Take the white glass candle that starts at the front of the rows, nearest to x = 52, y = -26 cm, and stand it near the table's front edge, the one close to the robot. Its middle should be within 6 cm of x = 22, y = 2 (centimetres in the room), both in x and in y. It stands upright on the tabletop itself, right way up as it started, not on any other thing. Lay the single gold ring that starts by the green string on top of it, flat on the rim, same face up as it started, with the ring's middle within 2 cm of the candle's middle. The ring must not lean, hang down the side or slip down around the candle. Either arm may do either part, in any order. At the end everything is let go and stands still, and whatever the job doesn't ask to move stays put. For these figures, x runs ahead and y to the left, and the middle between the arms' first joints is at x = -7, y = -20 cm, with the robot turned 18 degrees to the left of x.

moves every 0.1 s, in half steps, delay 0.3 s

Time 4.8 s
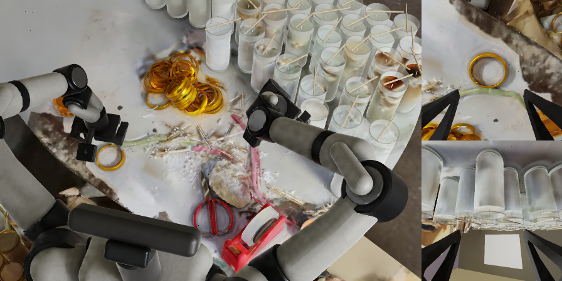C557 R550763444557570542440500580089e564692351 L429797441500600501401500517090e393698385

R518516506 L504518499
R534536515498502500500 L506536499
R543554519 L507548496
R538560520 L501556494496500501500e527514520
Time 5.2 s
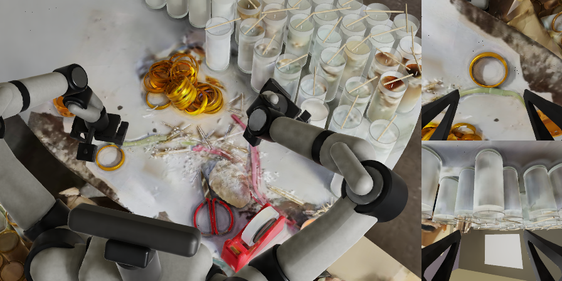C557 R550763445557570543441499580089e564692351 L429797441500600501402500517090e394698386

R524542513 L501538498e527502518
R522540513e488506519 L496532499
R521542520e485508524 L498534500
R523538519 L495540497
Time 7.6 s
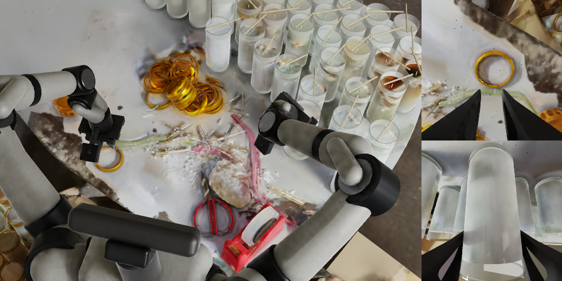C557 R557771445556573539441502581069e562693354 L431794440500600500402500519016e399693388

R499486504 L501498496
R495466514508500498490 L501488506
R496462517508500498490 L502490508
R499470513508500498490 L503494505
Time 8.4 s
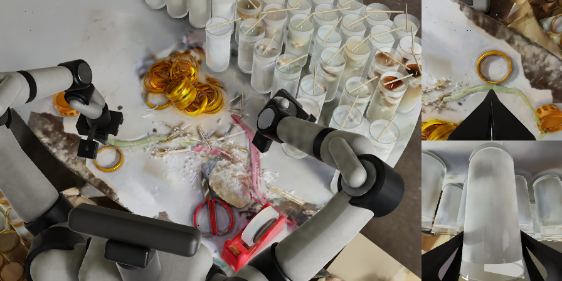C557 R556771444556574537441504581069e563691353 L431792439500600499402501519000e398690387

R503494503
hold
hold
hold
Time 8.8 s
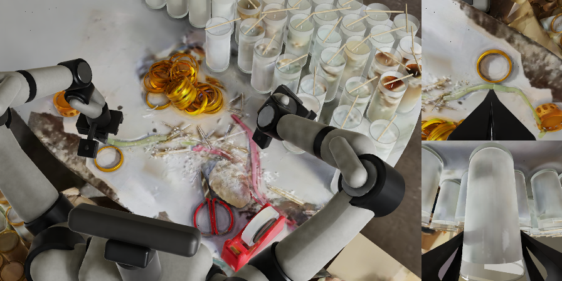C557 R556768445556573539441502581069e563690353 L431792440501600499402501518000e398690387

hold
L500508500502500500540
L498516500502500500540
L496528501502500500540
L496536501502500500540
L495546497500498500540
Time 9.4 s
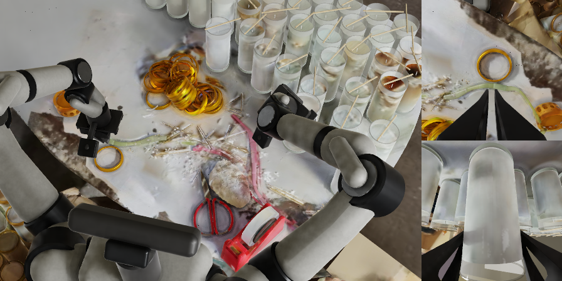C557 R556768445556573539441502581069e563690353 L431792441501600500402501518029e398691387

L496546501502498500534
L496546501502500500517
L500544498500500500506
L500530500
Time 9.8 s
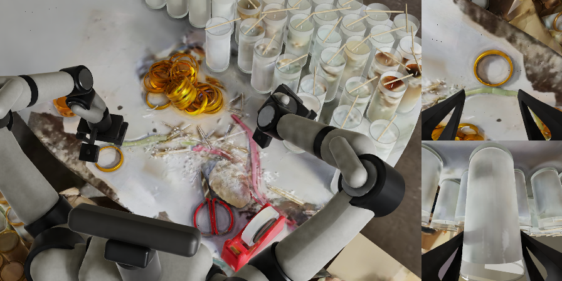C557 R556768445556573539441502581069e563690353 L430798441500600501402500518079e398694388

L500526500
L500524502
L500524500
L500522498
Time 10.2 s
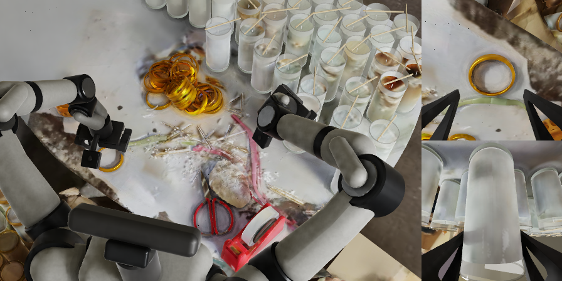C557 R556768445556573539441502581069e563690353 L430804441500600502402499517089e399698389

L500520500
L500520500
L502520500
L500520500
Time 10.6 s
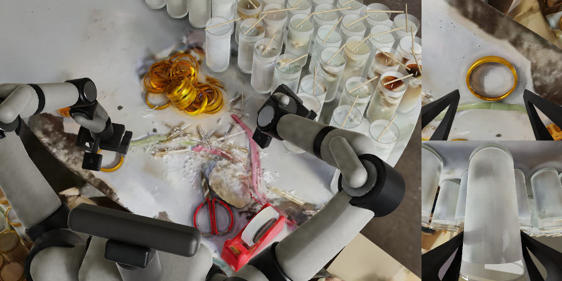C557 R556768445556573539441502581069e563690353 L430808441499600502402499517089e399700390

L500516500
L500514498
L500508500e509498504
L500506500e507498504
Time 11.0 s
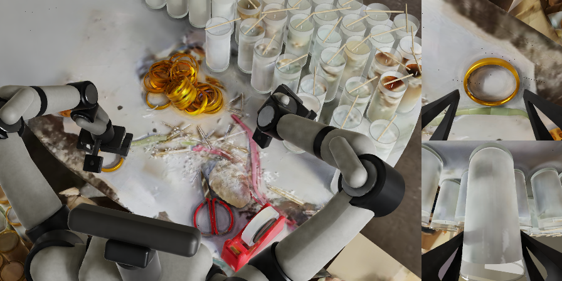C557 R556768445556573539441502581069e563690353 L430811441499600501402499517089e400702390

L498506499
hold
hold
L497506495
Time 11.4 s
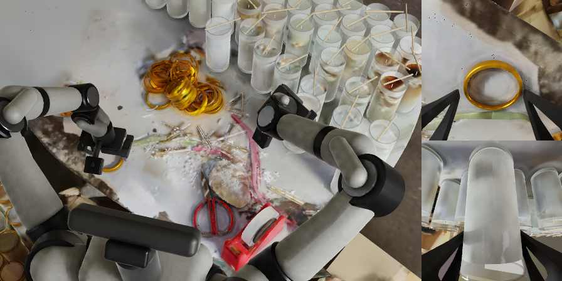C557 R556768445556573539441502581069e563690353 L430812441500600501402500518089e401702391

L494508491
L493510489
L494510491
L495506497
L497504497
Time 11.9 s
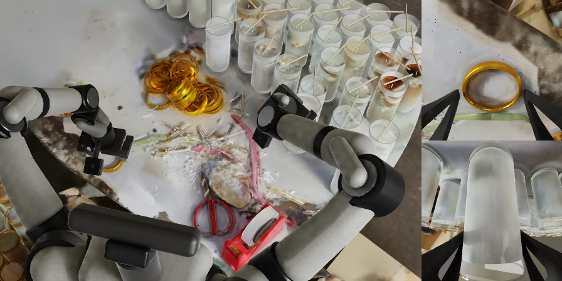C557 R556768445556573539441502581069e563690353 L430812440500600502402499518089e401702391

L497504497
L497504497
L497504497
L498502499
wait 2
L501504494
L500506492
L499504494
hold
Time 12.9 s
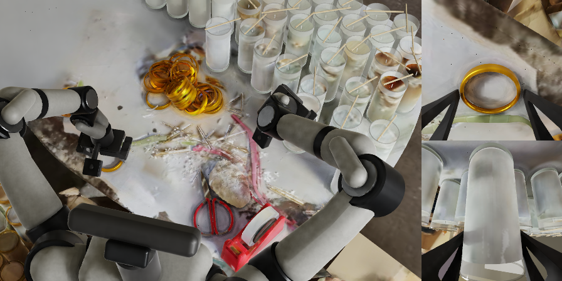C557 R556768445556573539441502581069e563690353 L429813440500600502402499518089e400702391

L498500500500500500460
L498500500500500500460
L500500500500500500460
L500500500500500500460
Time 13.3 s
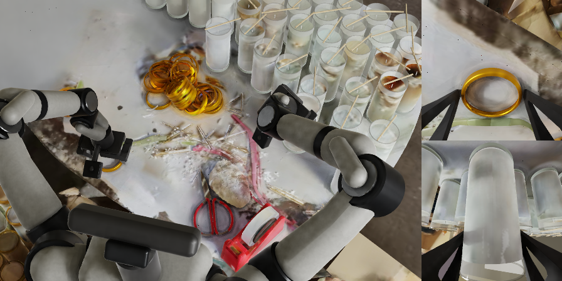C557 R556768445556573539441502581069e563690353 L429813439500600502402500518083e400703390

L500500500500500500460
hold
hold
hold
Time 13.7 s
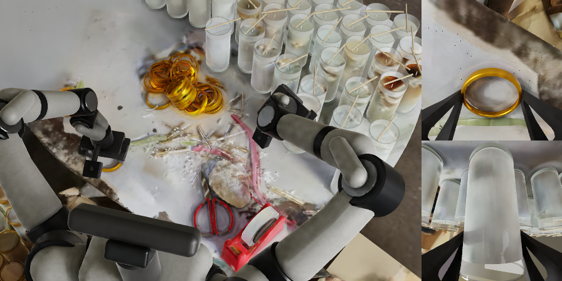C557 R556768445556573539441502581069e563690353 L429813439500600502402500518078e399702390

hold
R500496500 L500480500
R500496502 L500460500
R500494502502500500490 L500438502
R500492502 L501428512500500502490
R499492502 L500434510
R498494500 L499456506
R500494500 L500466502
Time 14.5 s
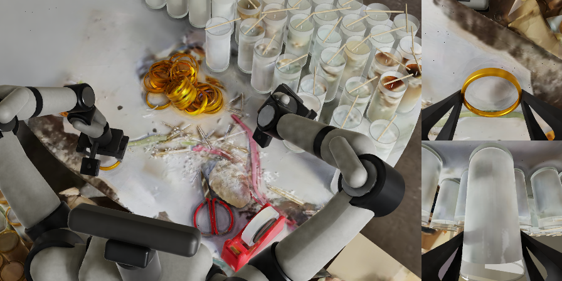C557 R556768446556572540441502581069e562690353 L429805438500600501402500518078e398698389

R500496500 L500470500
R500496500501500498490 L500468502
R500496500 L501472504
L500476502
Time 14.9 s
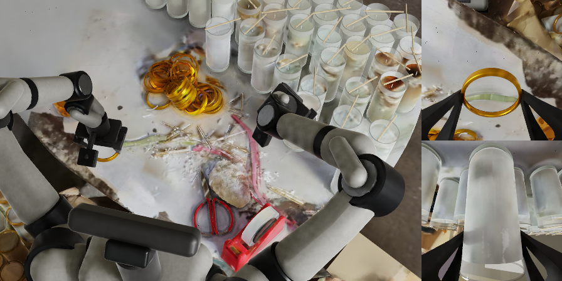C557 R556767446556572540441501581069e562690353 L429798439500600500402500518078e398693387

R498500499 L500480502
L500480502
L500478502
L499482502
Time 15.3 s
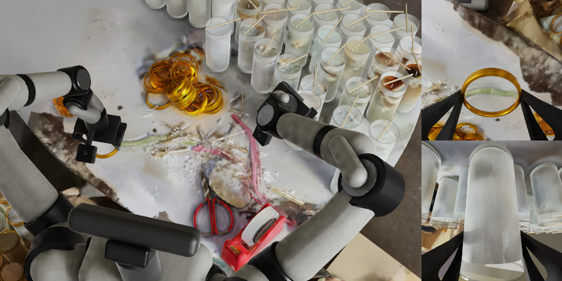C557 R556766446557572540441501581069e562690353 L429795439500600501402500518078e397690386

L499488502e493502496
L500494502e493504497
L503494503
L505494503
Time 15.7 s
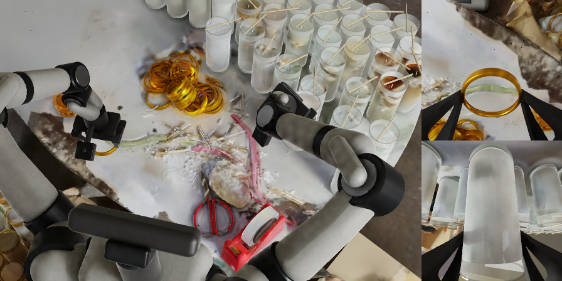C557 R556767446557572540441501581069e562690353 L428792439499600500402499518078e397689385

L504496501
L502496501
L502496501
hold
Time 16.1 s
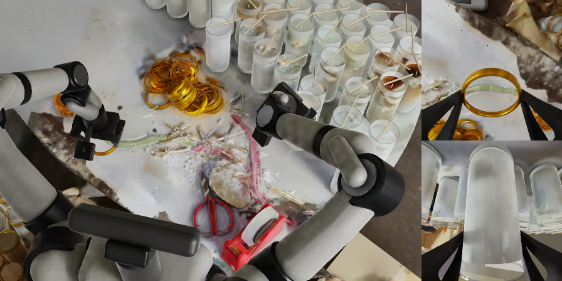C557 R556766446557571540441501581069e562690353 L429792439500600501402500518078e396689385

hold
hold
hold
R473500490500488500490 L500482502
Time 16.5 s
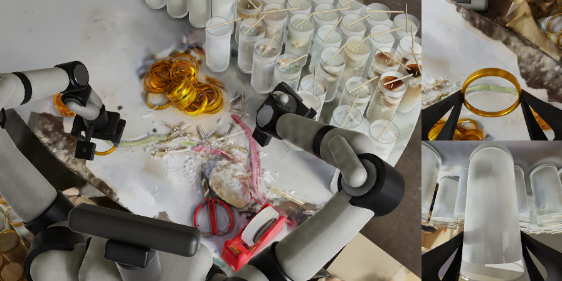C557 R556766446557571540441501581069e562689352 L429792439499600501402499518078e396689385

R446500480500478500490 L500466502
R427498476500470502490 L499452506
R426496481503468503490 L499448504
R437494486503472503490 L496458501
R437494484502474501490 L496454501
R430496482500470502490e511512487 L496448501
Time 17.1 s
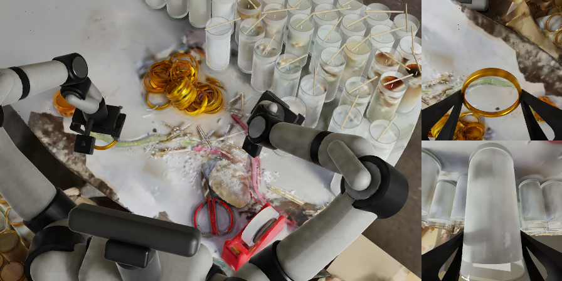C557 R544767441550571549428503569069e563688350 L430784439500600501402500518078e397685383

R432498483500472502490e513516487 L499450502
R438502480501474504490 L499454504e497484488
R436508474499474502490 L495458503e498486490
R433504477499472504490 L497460503
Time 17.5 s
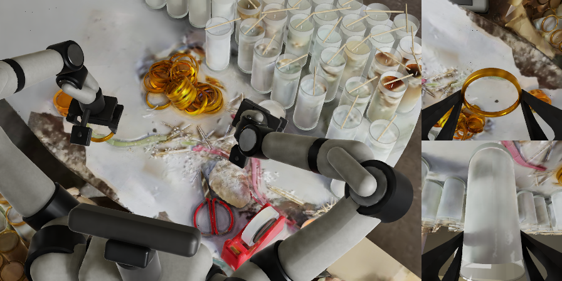C557 R531765438539571559416502554069e564687348 L430774440500600501402500519078e397680381

R429500480500470502490 L498460509
R432498481500470502490e503512497 L497466505
R432498481500472502490e506516499 L495474503
R433504477499474504490 L497480503
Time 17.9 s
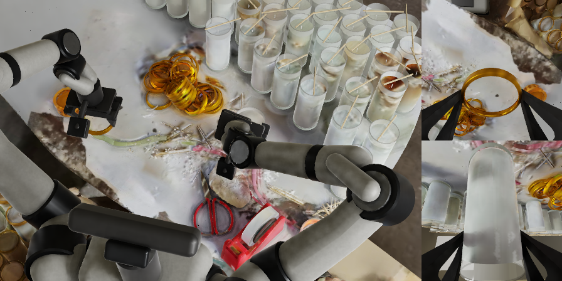C557 R520766433530572563409502541069e565688347 L430768439500600500402500519078e397677379

R431510471497472503490 L495484503
R430506473499470504490 L494488501
R430506475499472502490 L495492503
R429504476499472502490 L495496503
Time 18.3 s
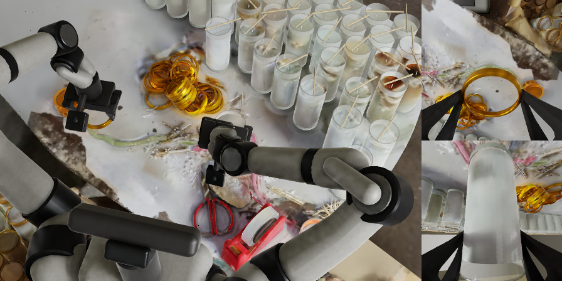C557 R506765429516571568402502521069e564689348 L430763439501600500402500519078e397675378

R429504476499472502490e498518509 L494498501
R434508472497472503490e500522508 L496500501
R434508474497472503490 L496498501
R438502480499474504490 L496498501
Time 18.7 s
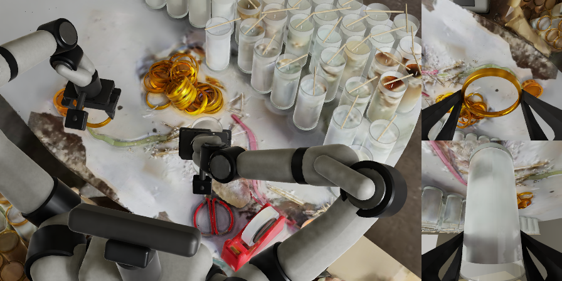C557 R492765424502571571400502501069e562688350 L430762440500600500402500519078e398674378

R429500480499472504490 L496500501
R429506478499472502490
R433508477499474502490e485514522
R439522477497474503490e487524524
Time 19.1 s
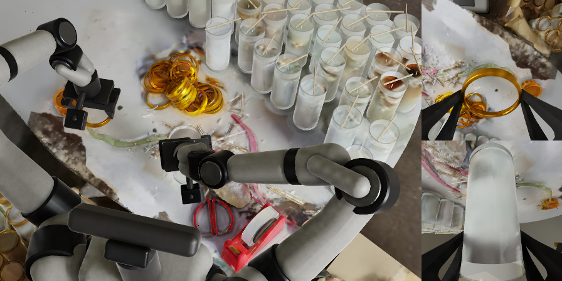C557 R481766419490571569401502484069e560690353 L430762440500600500402500518078e398674378

R442540479497472505490
R450540481497476505490
R468550487495486503490
R476556495497492503490
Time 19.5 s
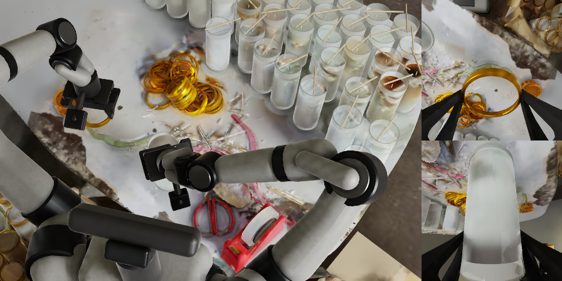C557 R470768416478571567406502467069e557691357 L430762440500600500402500518078e398674378

R487558497497496505490
R489554490495498505490
R493536496
R494522499
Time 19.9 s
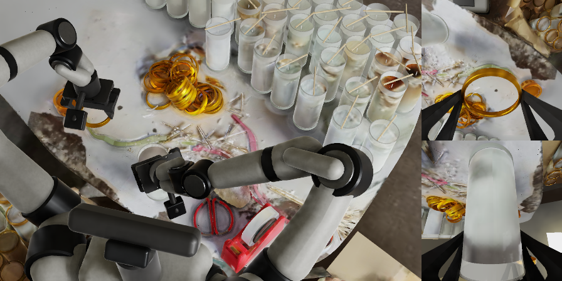C557 R464778414472571565409502458069e553695362 L430762440500600500402500518078e398674378

R496510501499500502522
R498510499497502503522
R500510498496502501520
R500512492
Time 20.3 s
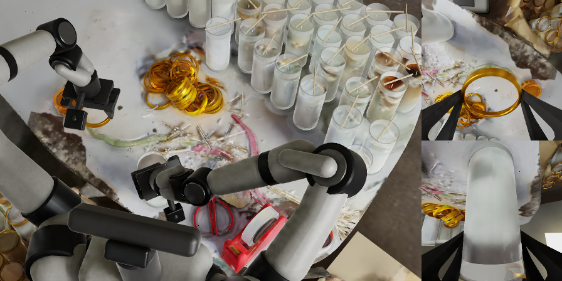C557 R463783413471571564410501457070e552699364 L430762440500600500402500518078e398674378

R502514489
R502516489
R502512491
R504490483
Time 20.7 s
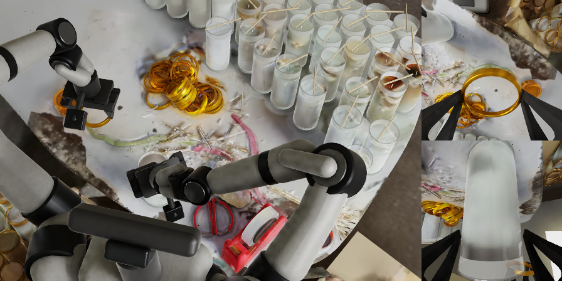C557 R463782414470570565409501458089e552699364 L430762440500600500402500518078e398674378

R509470477
R521446475498502499500 L516498488
R533438476493506497500 L532498478
R533442482493506497500 L539496472
R543450492493506497500 L540496470
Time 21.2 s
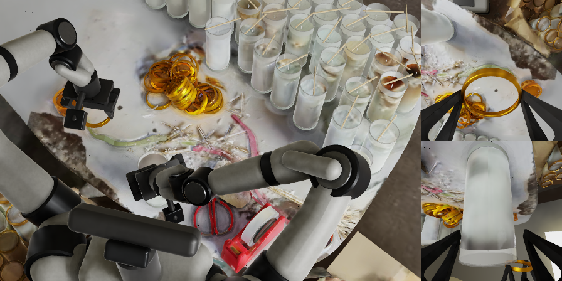C557 R464779411470572563409499458089e554697362 L430762440500600501402500518078e398674378

R556456495491506496500e540486443 L549496466e506484490
R561452498491506496500e543492438 L554496460e506486490
R537466501496506499500 L537498475
R539470507496506501500 L537496475
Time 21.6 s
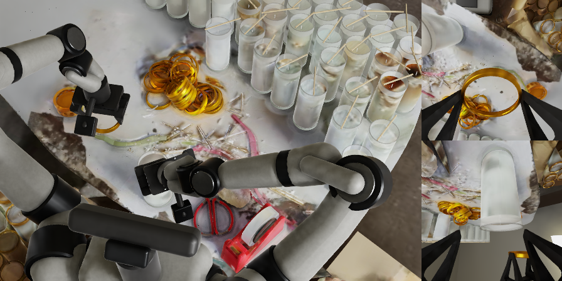C557 R474768407476577559407500462089e560690352 L438761433499600500401499517078e399670376

R553472506491506498500 L548496468
R569464513491508498500 L561494455
R544472512e525520465 L539496472
R544472512496504501500e524528470 L539500472e500502500
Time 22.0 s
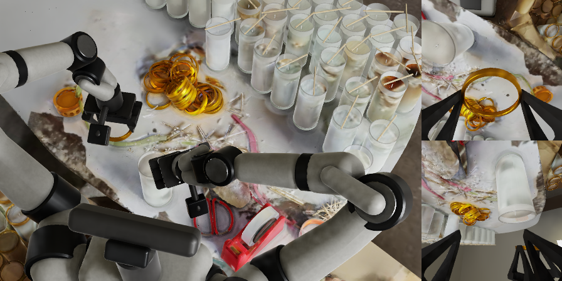C557 R483763407480581555406500466089e566690344 L447761427500600500401500517078e401668375

R551478508492506500500 L546502469e496506501
R557476513493508497500 L550502459
R544474510496506499500 L535506467
R524486505e509516488 L523504482
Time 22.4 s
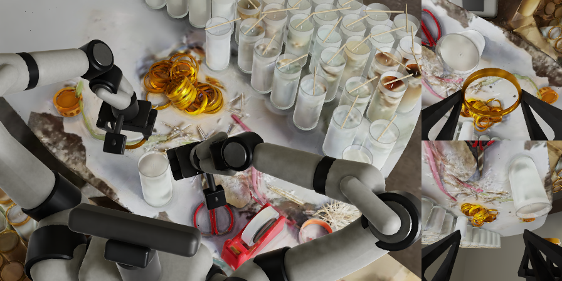C557 R492758409482583552405500468089e570691338 L454760423499600502402498517078e403665374

R519490504498504500500e508520492 L515512486e492516510
R521494501 L516518488e486524511
R524492505496504499500 L518522481
R520492506 L513520485
